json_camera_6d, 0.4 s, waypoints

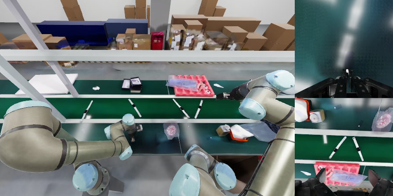R 478 4 697, 0 22 98, -100 2 -1, 88. L -125 339 937, -1 67 75, 28 72 -64, 6. Camera 940, 1 -66 -75
{"right": {"position": [0.478, 0.004, 0.697], "rotation": [0.025, 0.975, -0.220, -1.000, 0.024, -0.006], "gripper": 0.088}, "left": {"position": [-0.125, 0.339, 0.937], "rotation": [0.959, -0.207, 0.193, 0.283, 0.718, -0.637], "gripper": 0.006}}

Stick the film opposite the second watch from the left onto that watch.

{"right": {"position": [0.478, 0.004, 0.697], "rotation": [0.025, 0.975, -0.220, -1.000, 0.024, -0.006], "gripper": 0.088}, "left": {"position": [-0.125, 0.302, 0.935], "rotation": [0.883, -0.347, 0.316, 0.469, 0.662, -0.585], "gripper": 0.000}}
